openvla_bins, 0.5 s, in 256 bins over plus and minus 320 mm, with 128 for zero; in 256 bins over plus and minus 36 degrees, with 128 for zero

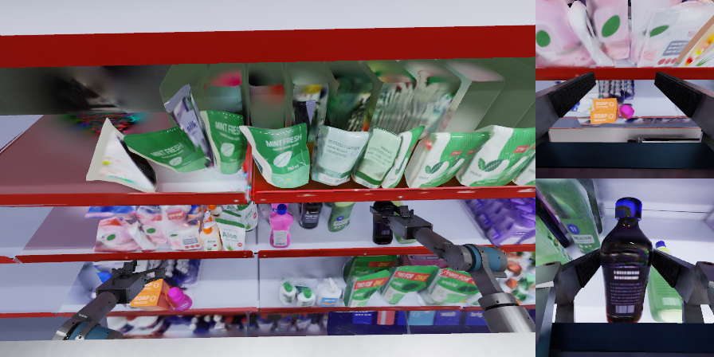R 418 108 931, -5 -21 98, 100 -8 3, 72. L -381 274 839, 0 -7 100, 100 -2 0, 92. Base. Camera 848, -1 -71 -71

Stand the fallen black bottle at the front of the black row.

130 126 116 141 129 132 188 128 128 128 128 128 128 252 128 128 128
